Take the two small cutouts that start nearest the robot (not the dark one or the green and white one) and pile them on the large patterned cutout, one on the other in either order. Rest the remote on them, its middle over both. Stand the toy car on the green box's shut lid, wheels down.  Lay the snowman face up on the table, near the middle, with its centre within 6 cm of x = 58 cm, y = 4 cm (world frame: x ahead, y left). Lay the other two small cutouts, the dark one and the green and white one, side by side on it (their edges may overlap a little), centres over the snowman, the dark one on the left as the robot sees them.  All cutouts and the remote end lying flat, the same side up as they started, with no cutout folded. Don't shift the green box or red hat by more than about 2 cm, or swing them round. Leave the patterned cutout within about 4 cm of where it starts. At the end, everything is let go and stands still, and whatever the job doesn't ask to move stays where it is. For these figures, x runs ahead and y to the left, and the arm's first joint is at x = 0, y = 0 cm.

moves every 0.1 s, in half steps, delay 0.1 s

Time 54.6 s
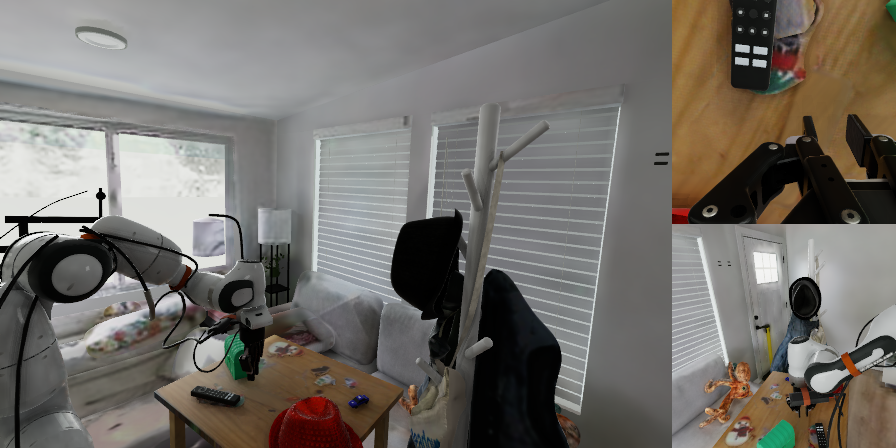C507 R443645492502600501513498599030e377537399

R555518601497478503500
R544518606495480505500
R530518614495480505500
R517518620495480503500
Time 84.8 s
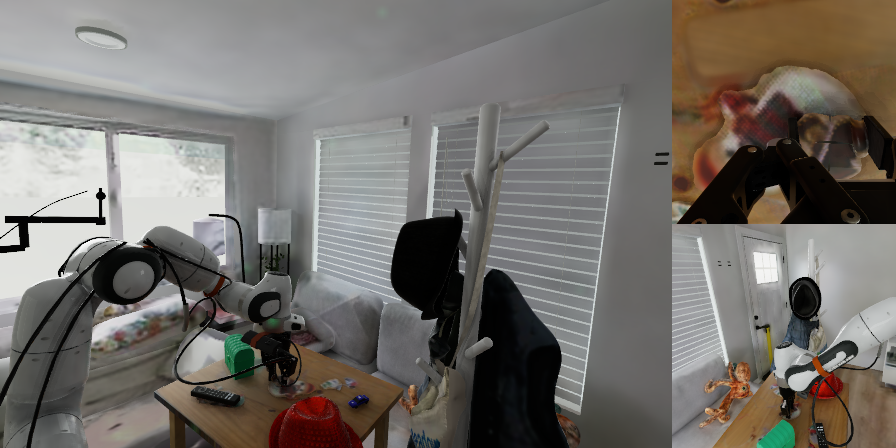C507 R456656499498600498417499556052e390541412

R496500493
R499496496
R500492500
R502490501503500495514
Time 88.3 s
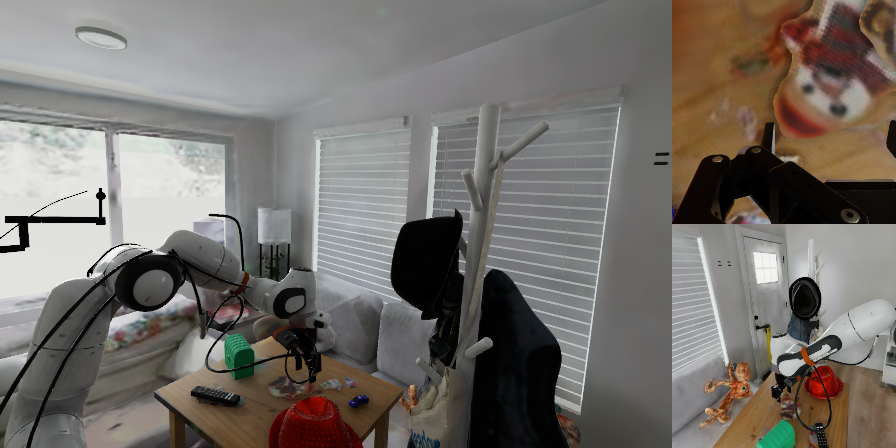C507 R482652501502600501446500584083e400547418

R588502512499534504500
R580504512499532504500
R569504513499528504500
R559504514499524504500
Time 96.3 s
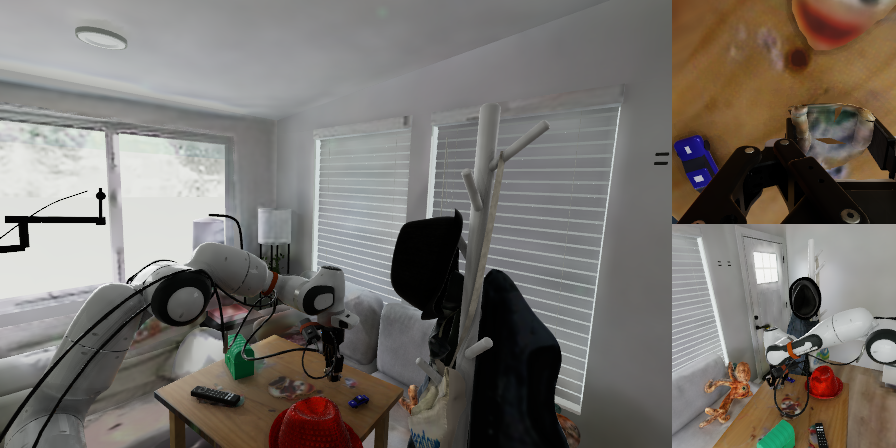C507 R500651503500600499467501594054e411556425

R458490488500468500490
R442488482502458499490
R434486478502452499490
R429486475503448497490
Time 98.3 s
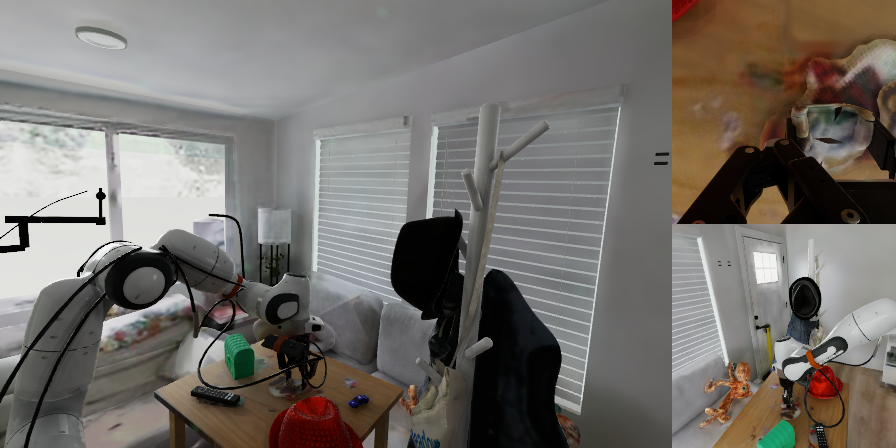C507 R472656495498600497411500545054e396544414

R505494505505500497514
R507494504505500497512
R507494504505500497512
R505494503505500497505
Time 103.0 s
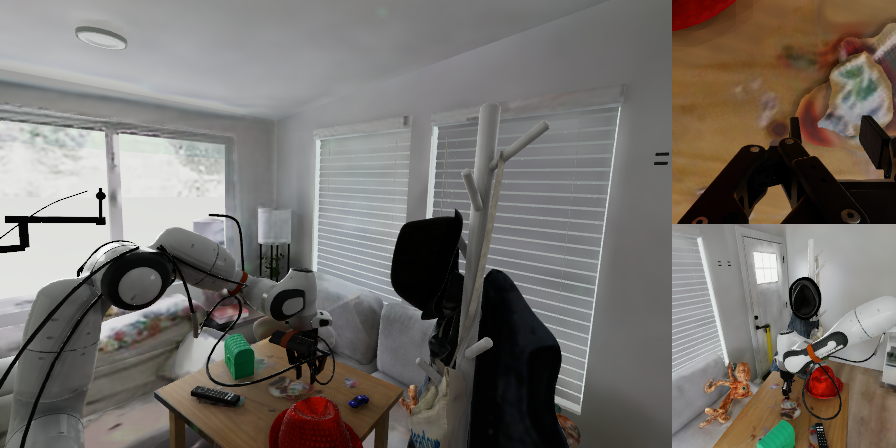C507 R483649493502600502415501552050e398544413

R580502473495530505500
R580502475495532505500
R579500477495532505500
R581498477497532505500
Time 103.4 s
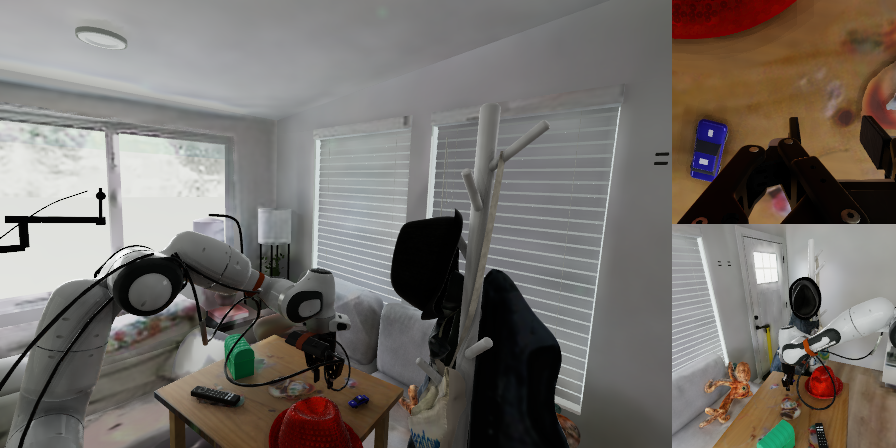C507 R497649488502600501423500563050e404547415

R581498477497532505500
R575498478497530503500
R552500486497522503500
R541500491495520505500
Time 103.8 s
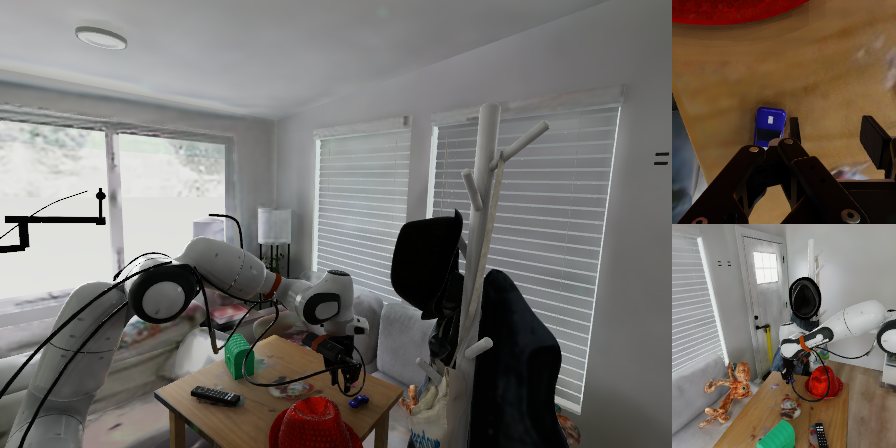C507 R509649484502600502431500572050e410551417

R531498494495518505500
R529496492497518505500
R527496491497516505500
R522498490497514505500
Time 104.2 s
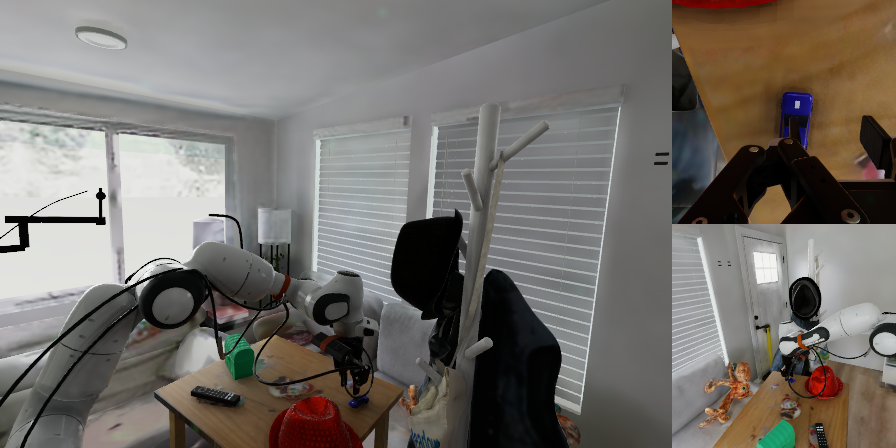C507 R515649483502600501436500576050e414554418

R514498492497512503500
R511498495497512503500
R507498496497512503500
R509498494497512505500
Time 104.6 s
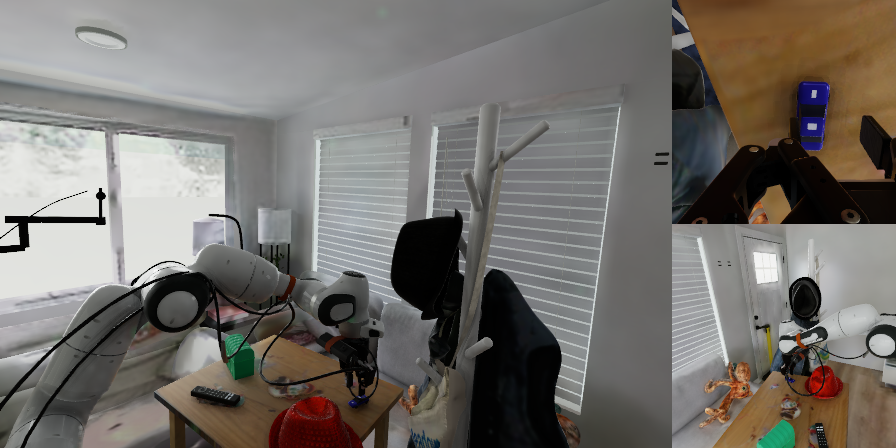C507 R518649482502600501438500579050e416556419

R510498491497512505500
R506498492497510505500
R502498493495508505500
R495500497495508503500
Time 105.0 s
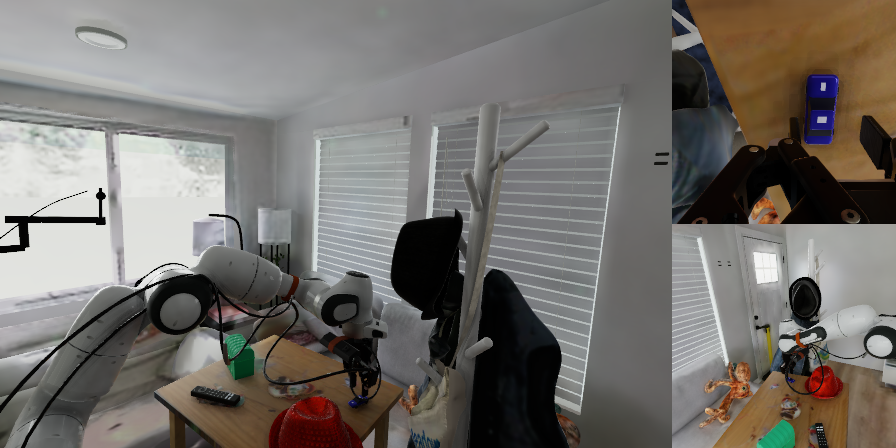C507 R521649482501600501440500580050e417557419

R493498498497506503500
R491498498497506503500
R491498498497506503500
R491498498497504503500
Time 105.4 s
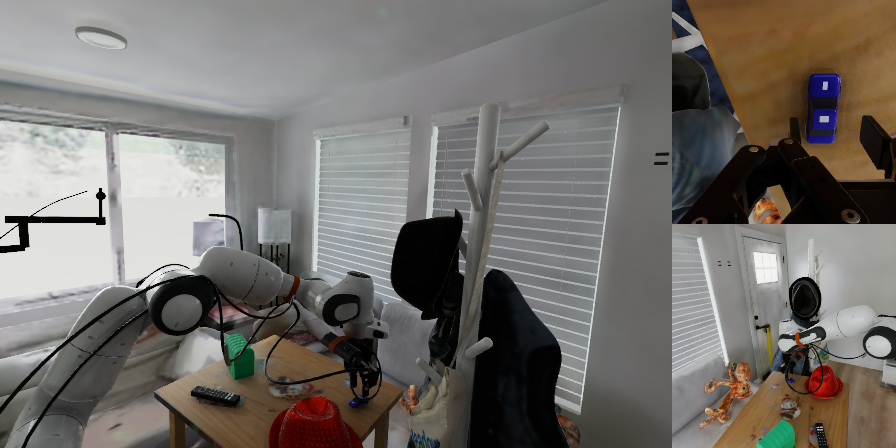C507 R520649481501600501441500581050e417557419

R494498500
hold
hold
hold
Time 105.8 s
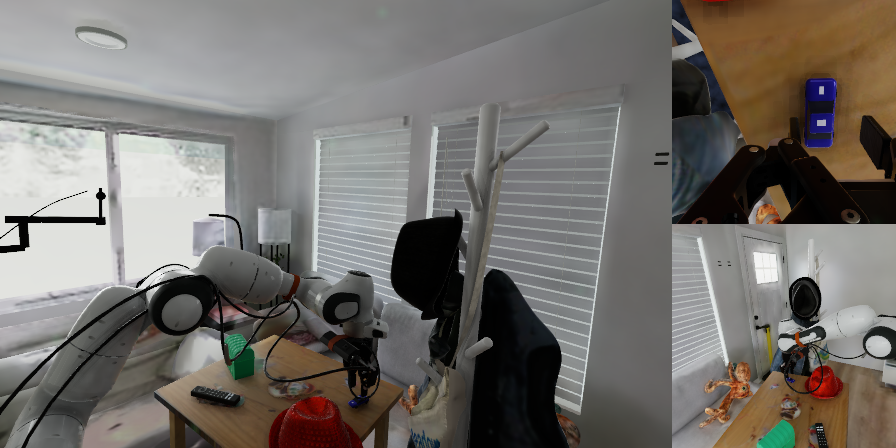C507 R519649482500600500442499582050e417557419

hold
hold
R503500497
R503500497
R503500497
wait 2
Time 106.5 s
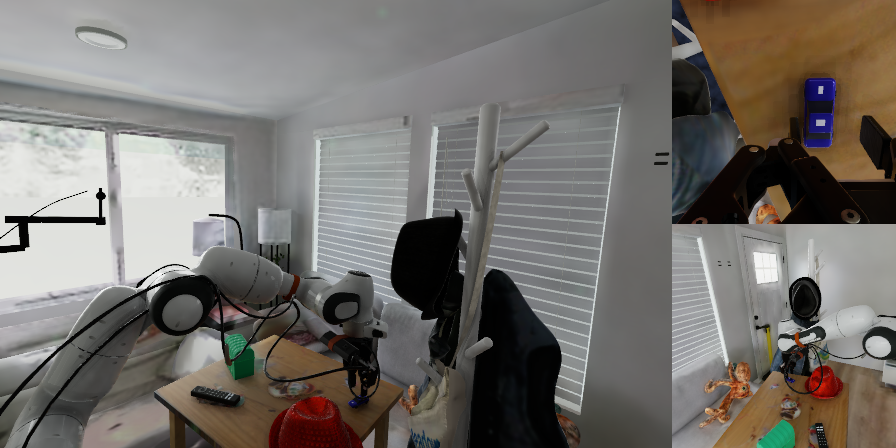C507 R520649482500600500442500581050e417557420

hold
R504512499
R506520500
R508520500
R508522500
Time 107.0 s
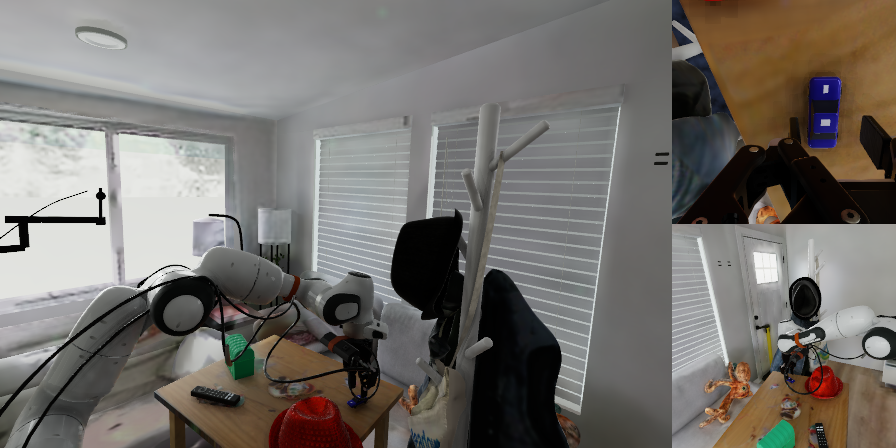C507 R520651481499600499442500581050e418558420

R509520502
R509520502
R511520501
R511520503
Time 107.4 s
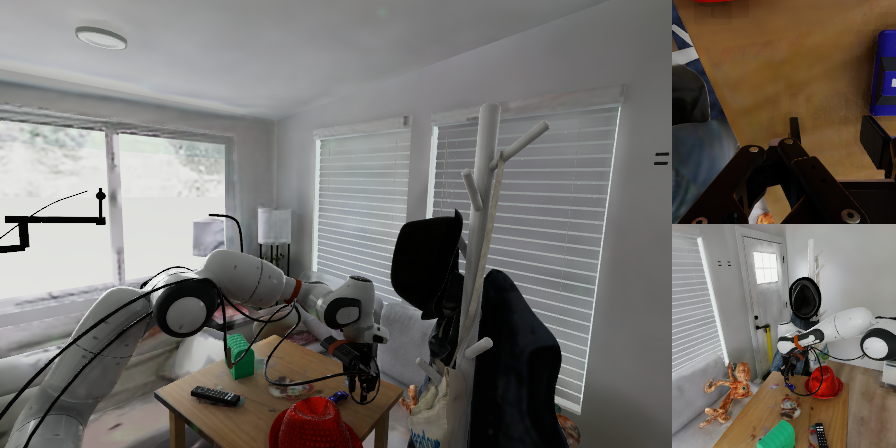C507 R519653481498600498442500581050e419559420

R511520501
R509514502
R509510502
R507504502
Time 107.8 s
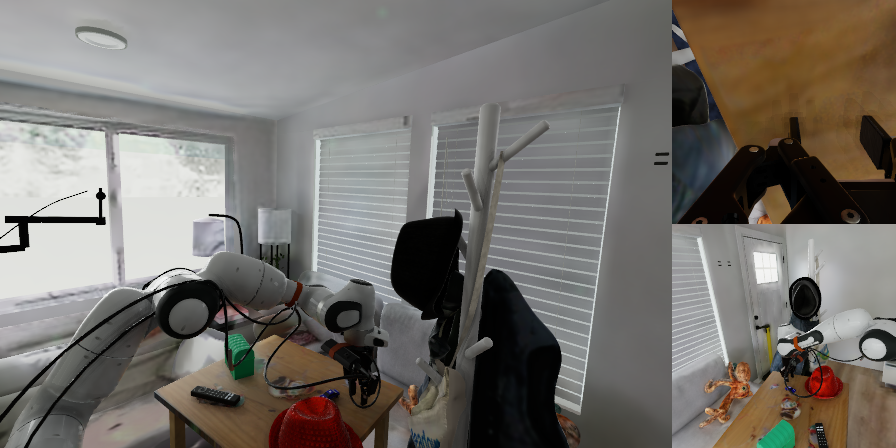C507 R520656481498600498442500581050e419560421

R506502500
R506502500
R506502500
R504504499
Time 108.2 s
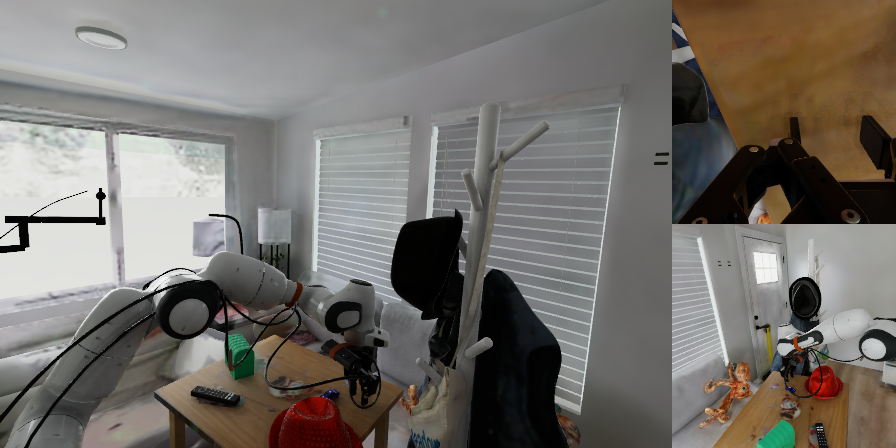C507 R521656482499600499442500581050e420560421

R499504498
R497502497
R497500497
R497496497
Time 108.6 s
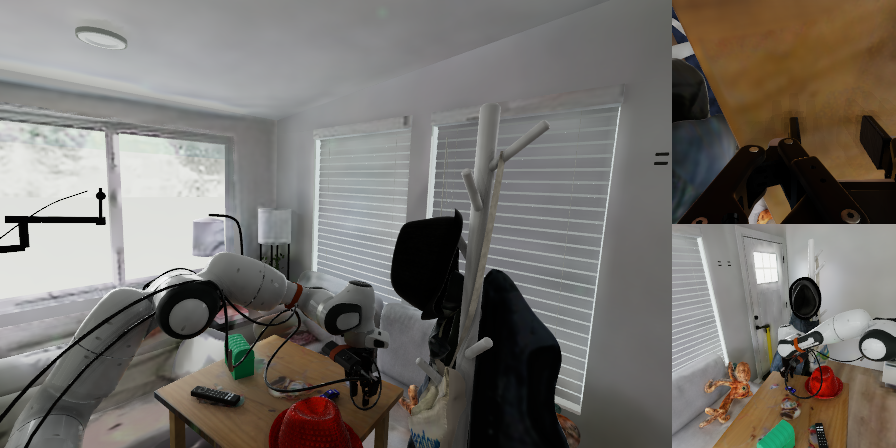C507 R521657482500600500442500582050e420560421

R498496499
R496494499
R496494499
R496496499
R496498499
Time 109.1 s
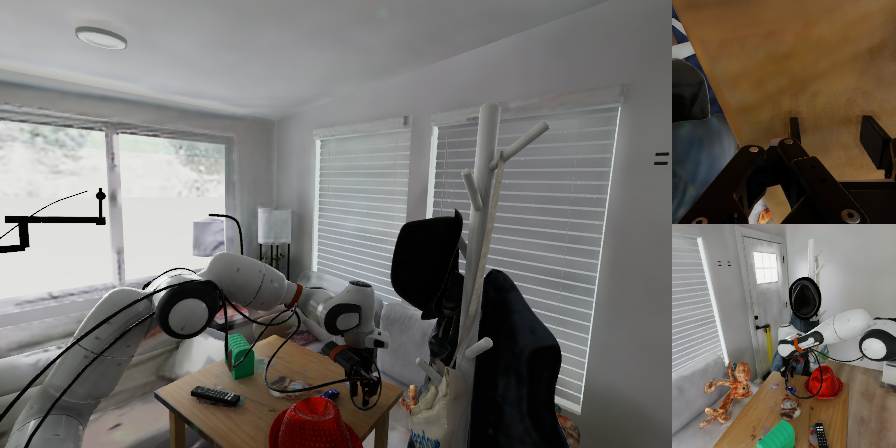C507 R521656481500600500442500582050e419560421

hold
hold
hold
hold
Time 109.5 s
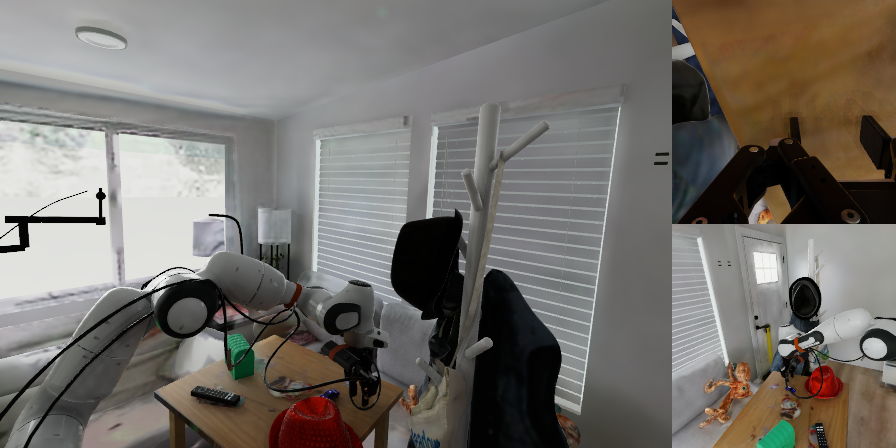C507 R521656481500600500442500581050e419559420

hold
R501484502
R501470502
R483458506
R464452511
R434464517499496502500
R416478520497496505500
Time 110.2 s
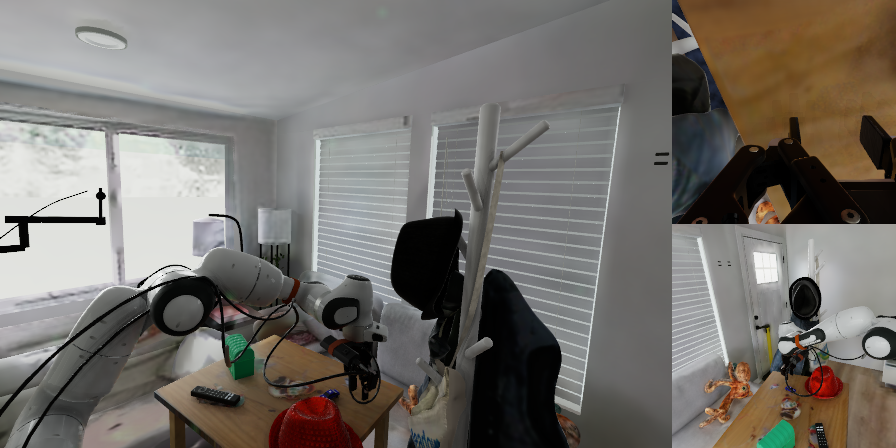C507 R519650483502600501441500581050e416557419

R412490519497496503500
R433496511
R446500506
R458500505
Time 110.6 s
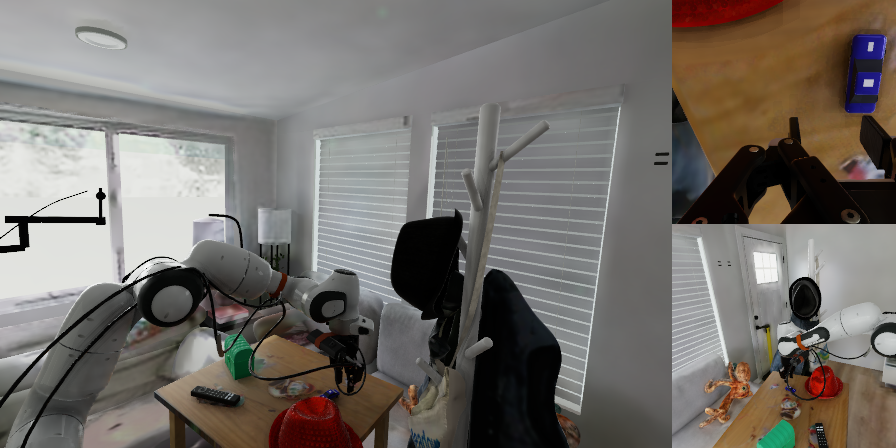C507 R508649486499600500438499578050e411552418

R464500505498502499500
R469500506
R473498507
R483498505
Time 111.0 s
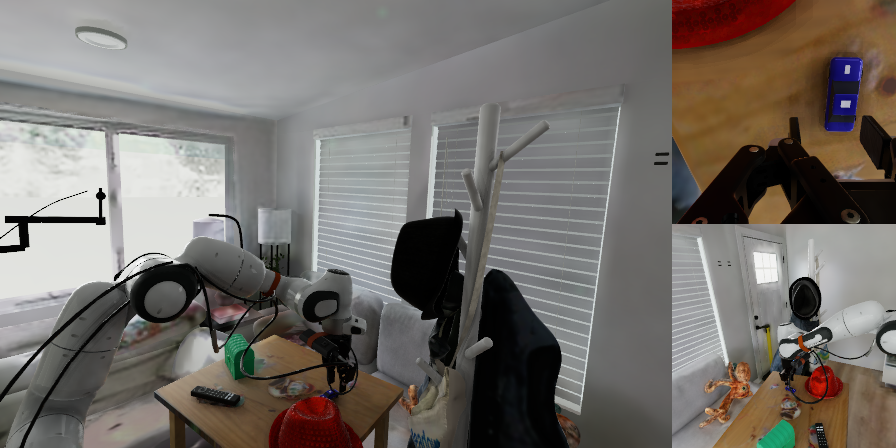C507 R503649486499600500437499578050e408550417

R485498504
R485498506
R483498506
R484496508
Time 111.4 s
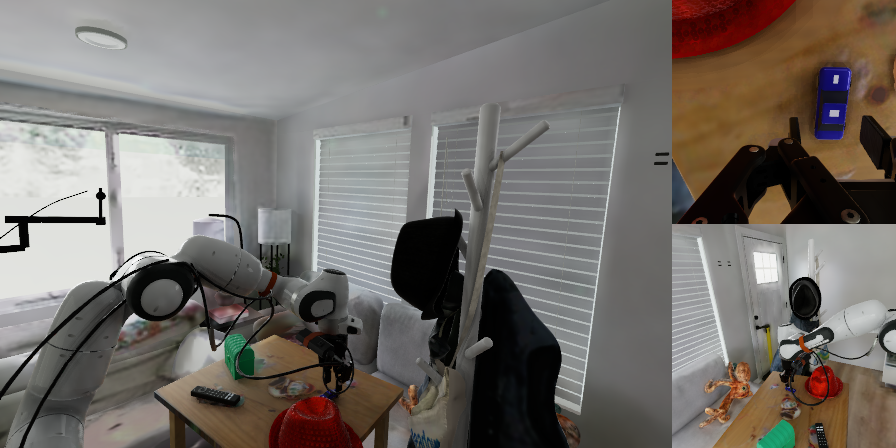C507 R500649487499600500437499578050e407549417

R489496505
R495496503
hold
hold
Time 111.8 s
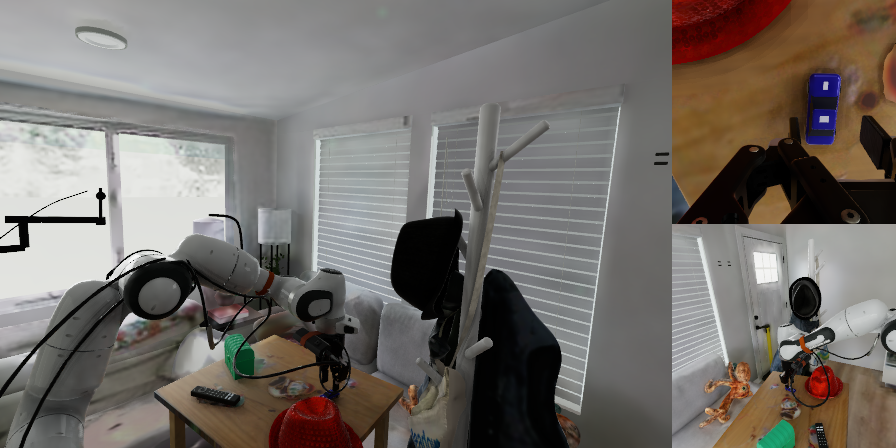C507 R499649487499600500437499578050e406549416

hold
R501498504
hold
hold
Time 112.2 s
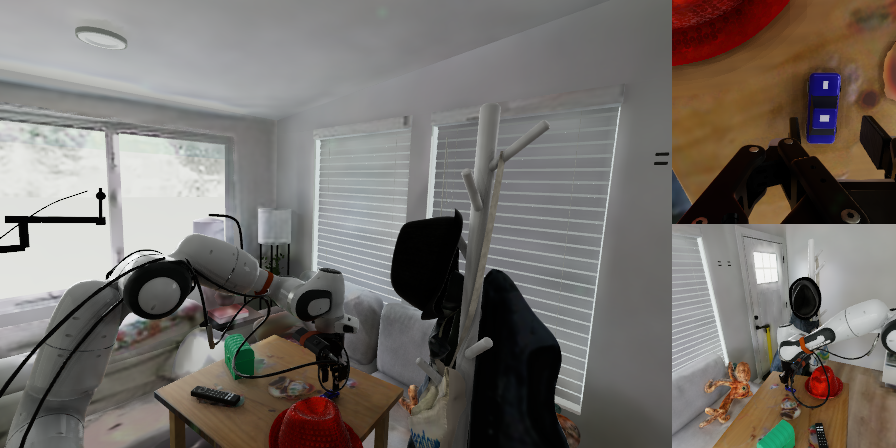C507 R499649488500600500438500579050e406549416

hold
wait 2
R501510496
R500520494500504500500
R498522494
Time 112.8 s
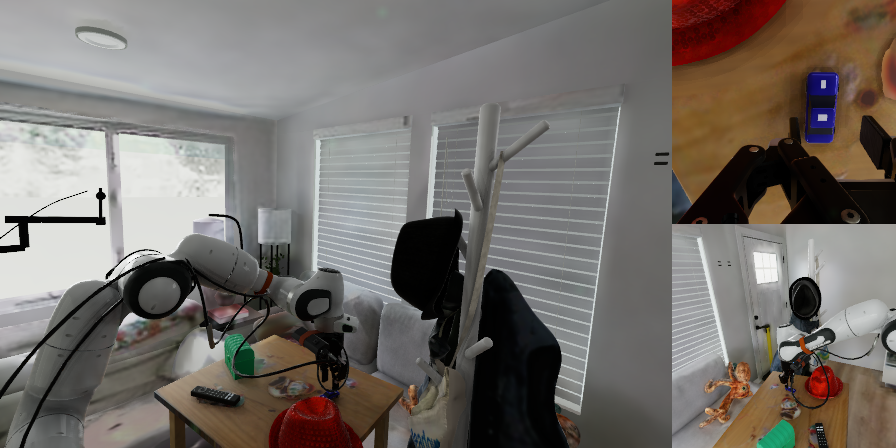C507 R499649488500600500439500579050e406549417

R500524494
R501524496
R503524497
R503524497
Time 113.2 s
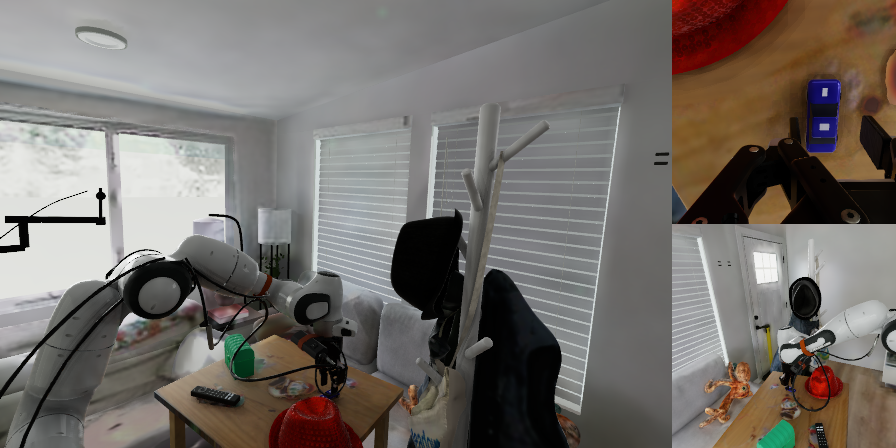C507 R498652487500600500440500580050e406549417

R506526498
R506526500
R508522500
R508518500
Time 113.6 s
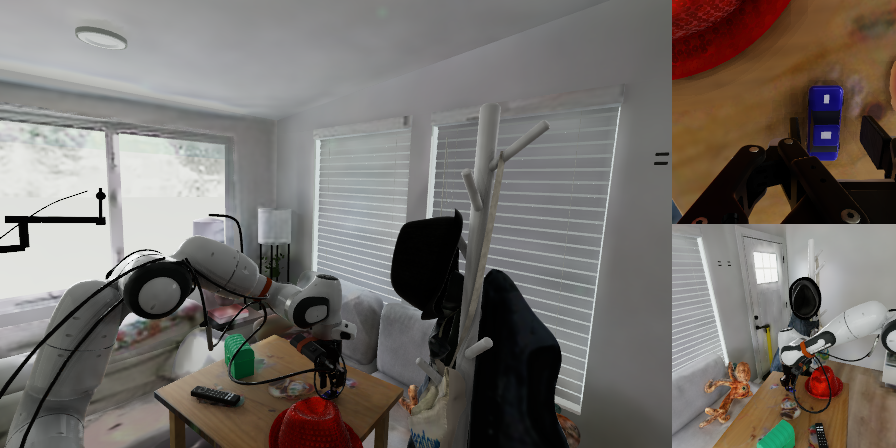C507 R497654487500600500440500580050e406549417

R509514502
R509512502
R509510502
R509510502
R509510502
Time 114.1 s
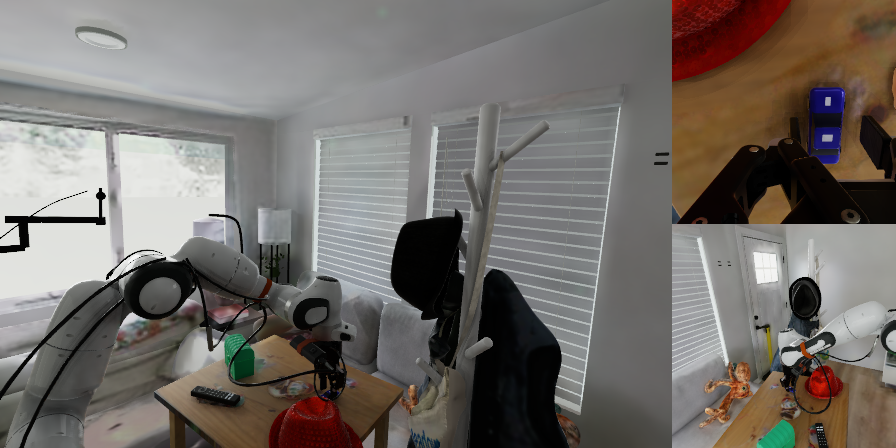C507 R498655487500600500440500580050e406549417

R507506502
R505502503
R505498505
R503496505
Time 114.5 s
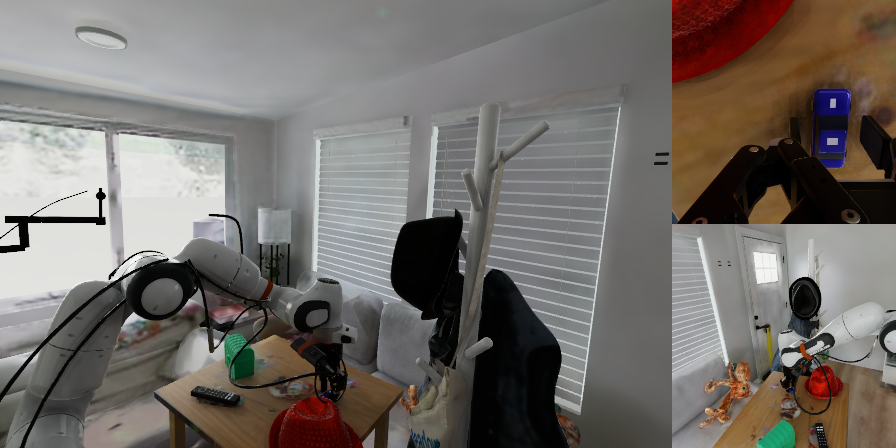C507 R498656487500600499440501580050e407550417

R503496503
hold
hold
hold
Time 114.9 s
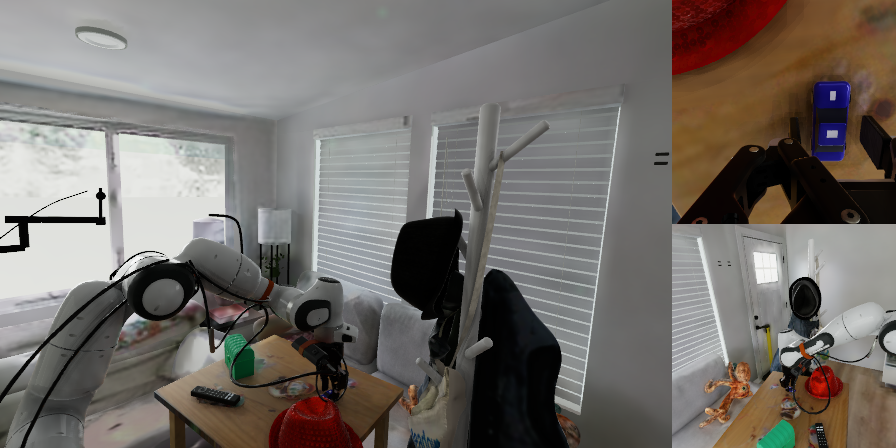C507 R499656487501600500440501580050e407550417

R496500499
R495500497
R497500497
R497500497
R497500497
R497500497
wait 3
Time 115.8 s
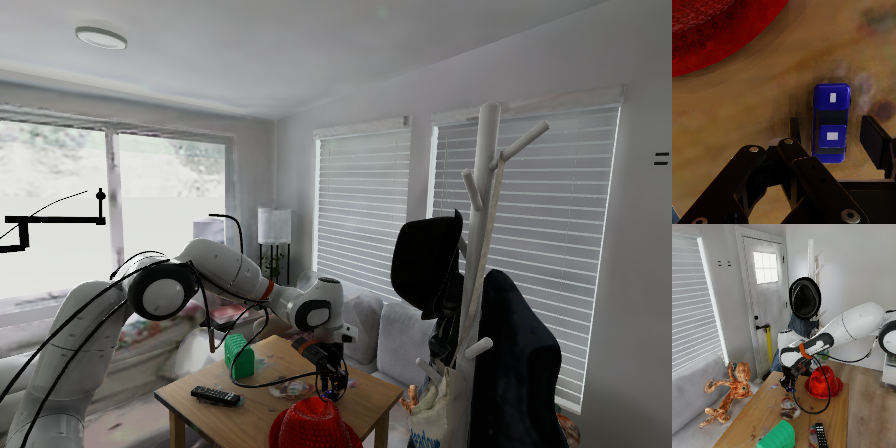C507 R499656487500600499440501580050e407550418

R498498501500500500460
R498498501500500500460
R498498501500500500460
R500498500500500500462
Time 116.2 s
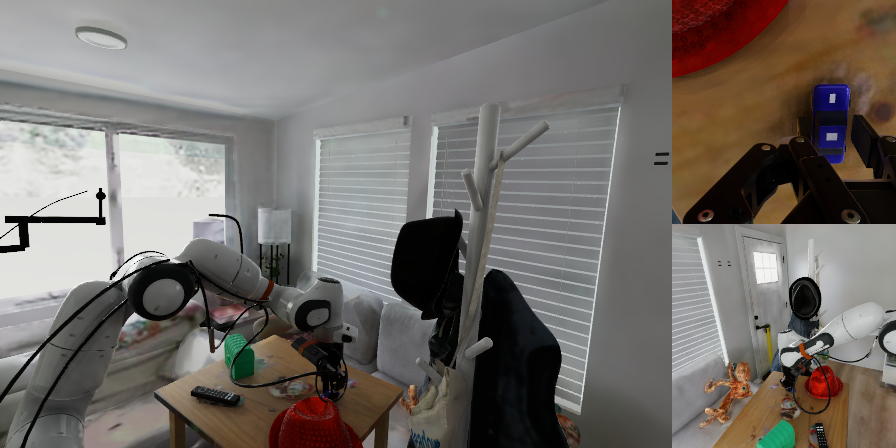C507 R499656487500600499440501580028e407550418

R500498500500500500472
R500498500500500500475
R500498500500500500475
R500498500500500500475
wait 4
R500482500
R500464500
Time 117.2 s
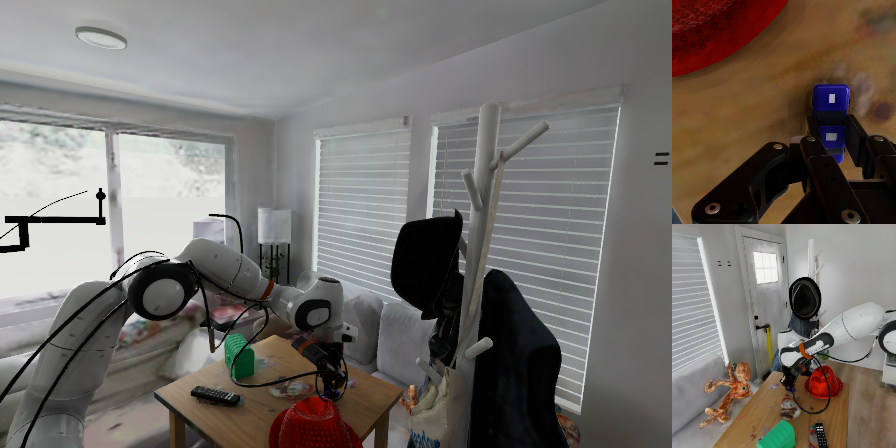C507 R499656487500600499440501580025e407550417

R485448506502492499490
R468436512502484499490
R442440521502472499490
R423450530500462500490
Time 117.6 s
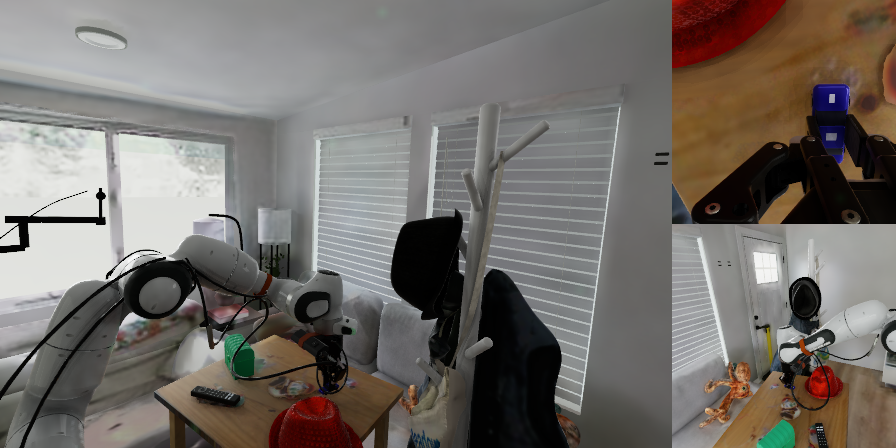C507 R497648489500600499435501576025e404548416

R426466525500466500490
R421476523500464500490
R418478519500460500490
R429482512500464500490
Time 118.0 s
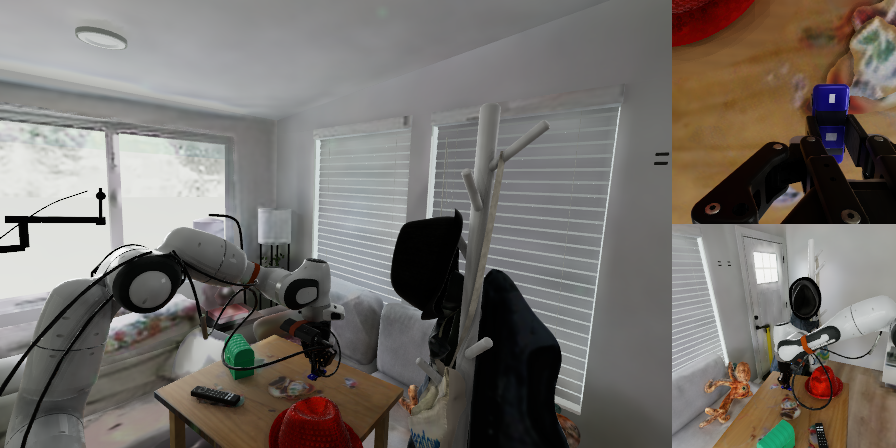C507 R486643495500600500423500563025e399545415

R424478516500462500490
R418474519500458500490
R427478515501464498490
R422476518501462498490
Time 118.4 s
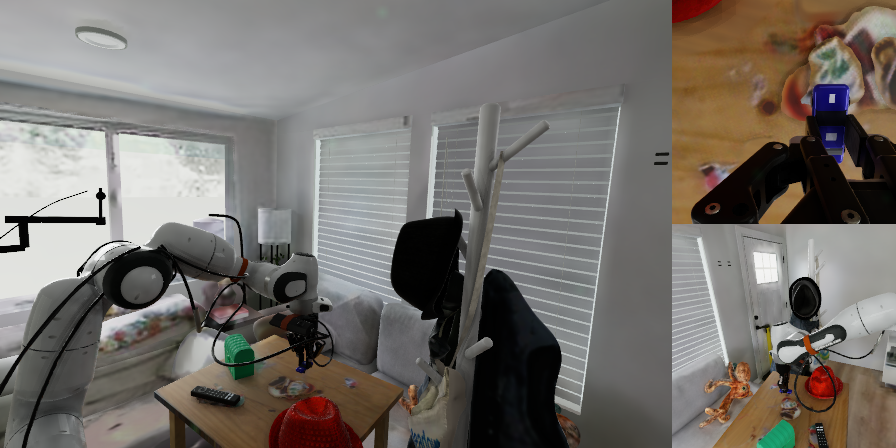C507 R476639500499600499412500547025e395543413

R418476519501460498490
R427478515500464500490
R424476518500462500490
R421476521502458499490
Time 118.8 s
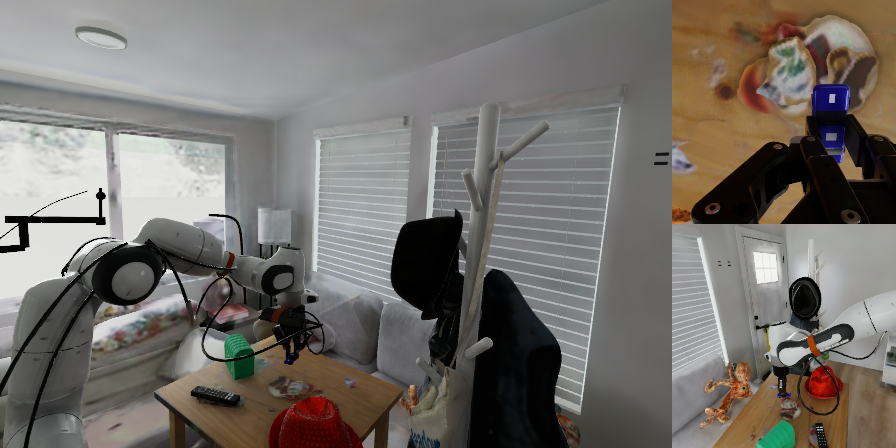C507 R465635504499600499405500530025e390541411

R430480518502464499490
R425478520502462499490
R419476521502460499490
R428480519502464499490
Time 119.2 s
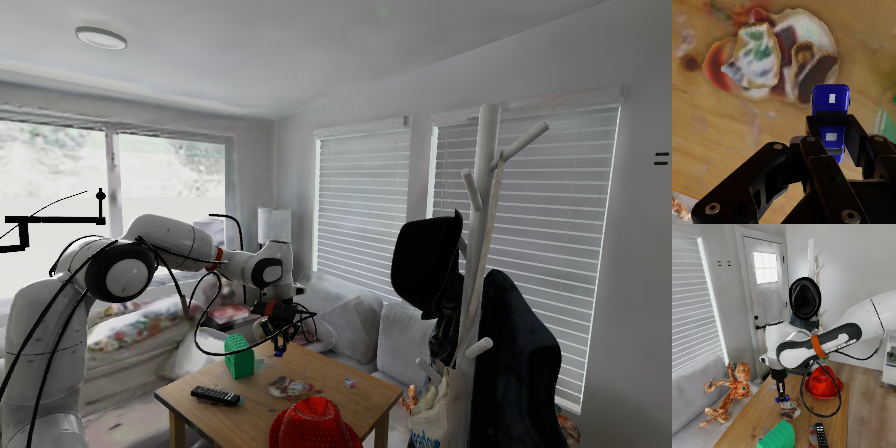C507 R455631508500600499401500511025e386540410

R423478522502462499490
R419480523502460501490
R431484520502466501490
R425486522502462501490
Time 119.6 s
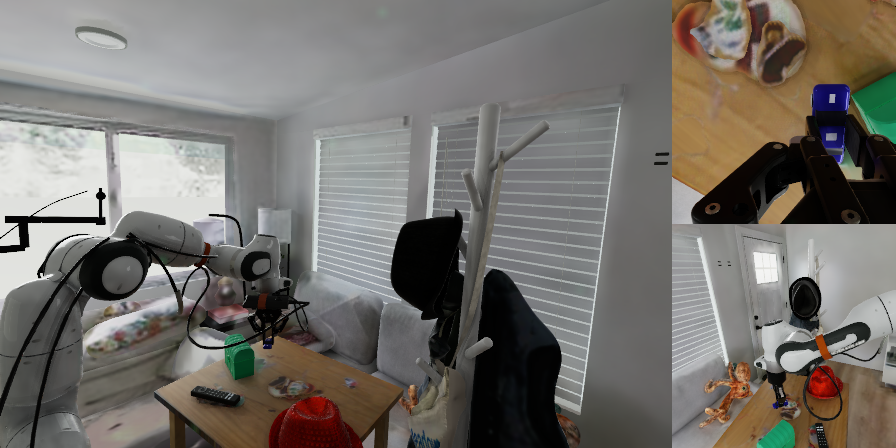C507 R444628513501600498400501492025e383539409

R418490526502458501490
R429492522502464501490
R426494523503464503490
R429494522503466503490
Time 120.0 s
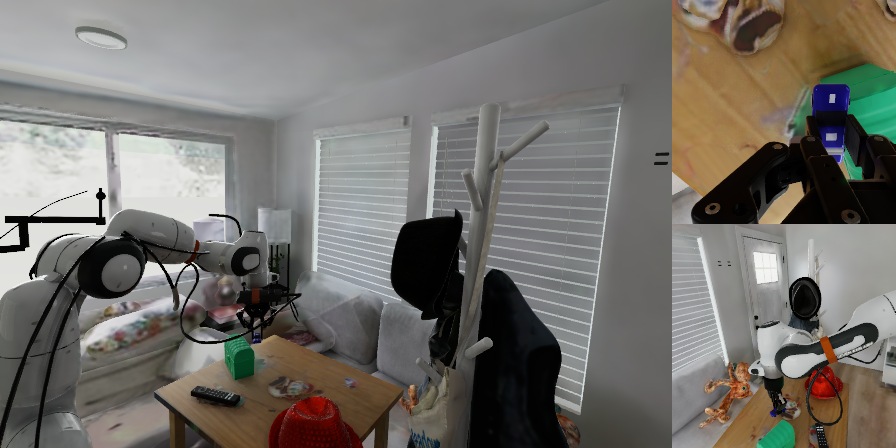C507 R434626517501600498404501473025e381539409

R431494522503466503490
R450496515505476503490
R455496512505480503490
R461496510503482503490
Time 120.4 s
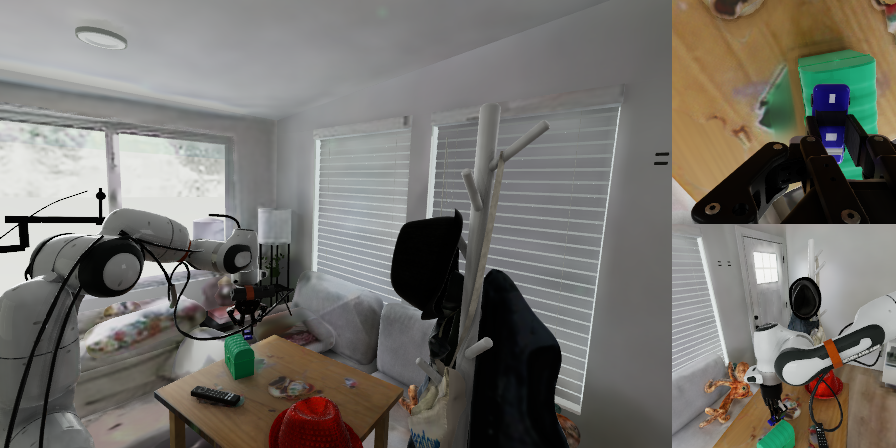C507 R426625520501600498409500460025e380539409

R463496510503482503490
R463496510503484503490
R468496510503486503490
R475496507503490503490
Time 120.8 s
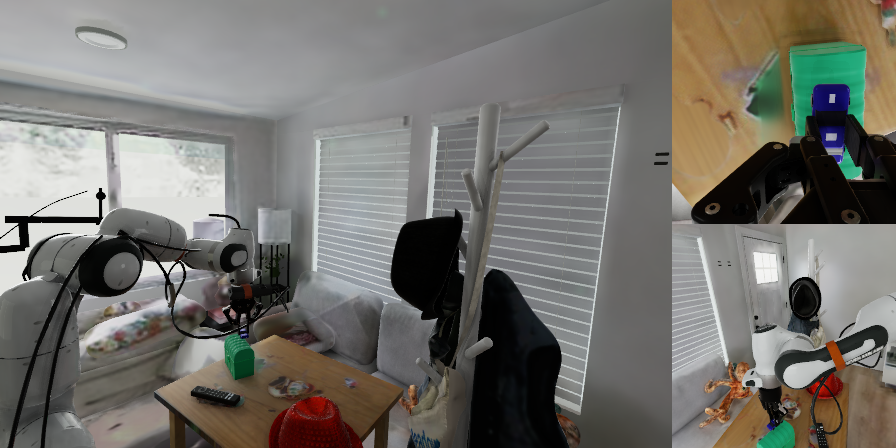C507 R422625522501600498412500452025e379539409

R477496506505490503490
R475494508505490503490
R473494509505490503490
R473494509503492503490
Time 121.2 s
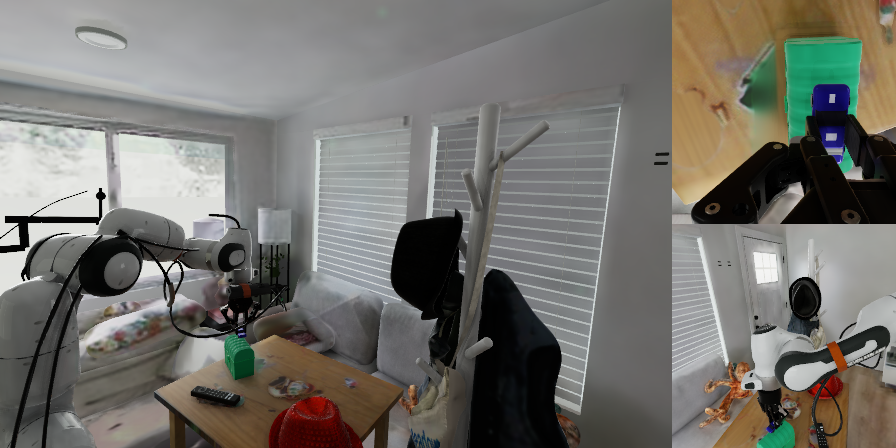C507 R420625522501600498414500449025e379539409

R479496507503494503490
R485496504
R491496504
R490496503
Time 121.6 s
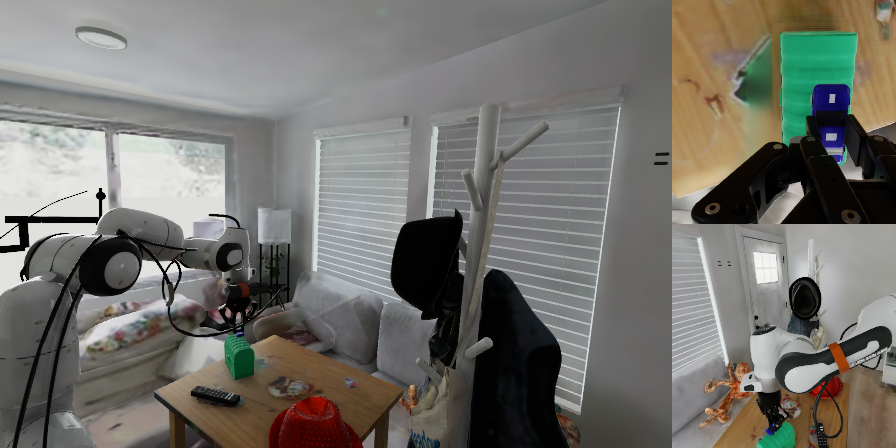C507 R419625523501600498415500447025e378539409

R491496504
R491496504
R492496502
R496496501
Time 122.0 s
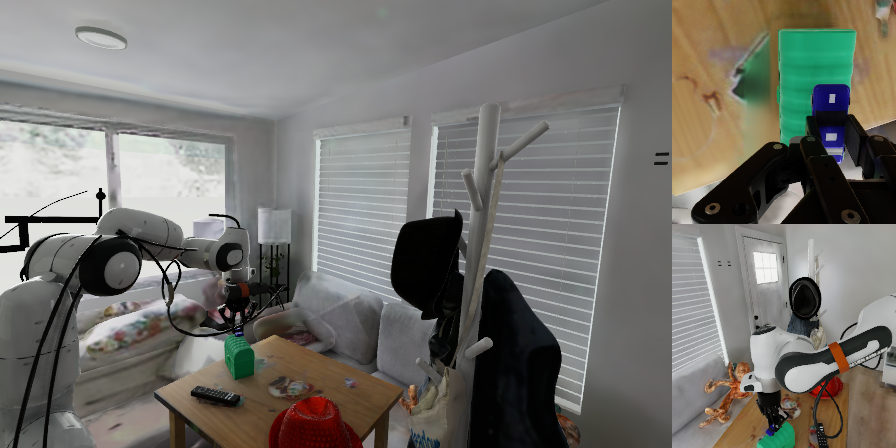C507 R418625523500600499416499446025e378539409

hold
hold
R504502499
R502504499
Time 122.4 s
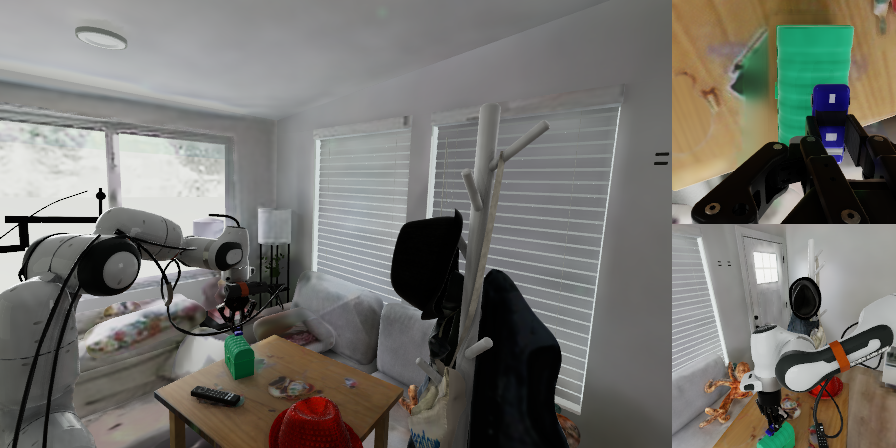C507 R418624523500600500416499446025e378539409

hold
hold
hold
hold
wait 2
